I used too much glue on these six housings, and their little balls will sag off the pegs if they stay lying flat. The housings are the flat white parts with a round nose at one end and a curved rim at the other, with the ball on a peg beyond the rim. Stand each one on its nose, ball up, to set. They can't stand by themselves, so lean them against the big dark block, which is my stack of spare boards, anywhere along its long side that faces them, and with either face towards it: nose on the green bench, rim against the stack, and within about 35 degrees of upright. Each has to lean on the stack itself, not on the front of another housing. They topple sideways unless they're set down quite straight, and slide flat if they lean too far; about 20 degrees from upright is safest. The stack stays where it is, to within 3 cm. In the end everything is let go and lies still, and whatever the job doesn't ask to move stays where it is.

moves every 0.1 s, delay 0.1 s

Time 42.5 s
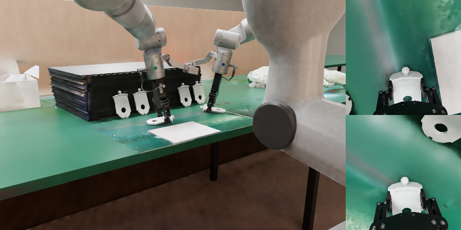C514 R535570536480598506528500596051e621472521 L493570498514599507543500410051e467474423

R500484500 L500484500
R499477502 L500477501
R499474502e503482504 L500474501
R499483502e501485504 L499483502
R499492505 L499493502
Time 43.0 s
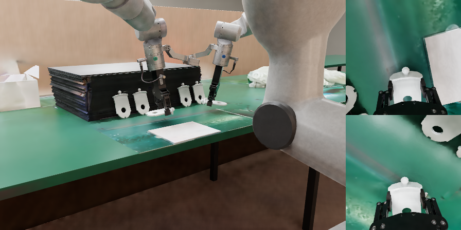C514 R535562535480598505528501596051e622468522 L493562498514599507543500409051e465470422

R500498503
R500500501
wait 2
R497492501502501502490 L496490500503496499490
R494485501505501504490 L491480499506492498490
R490482501507502507490 L484479499510488498490
